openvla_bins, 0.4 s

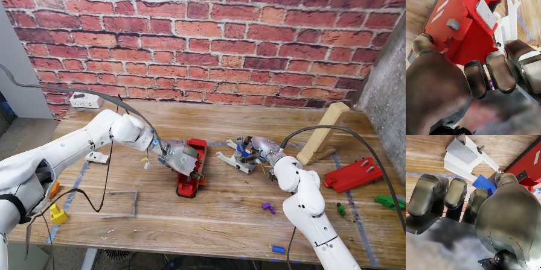R 142 72 945, -54 34 77, -35 74 -57, 26, tips 0 -143 245, 1 -178 247, 12 -136 156, 36 -137 150, 50 -146 133. L -57 130 968, 10 23 97, 98 14 -14, 73, tips -49 131 231, -50 220 227, -16 150 130, 6 152 125, 21 163 111. Camera 880, 0 -68 -74

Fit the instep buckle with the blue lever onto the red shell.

96 120 144 138 107 144 0 128 128 128 128 128 128 128 128 128 128 128 128 128 128 128 128 128 128 128 128 128 79 128 128 128 128 128 128 128 128 128 128 128 128 128 128 128
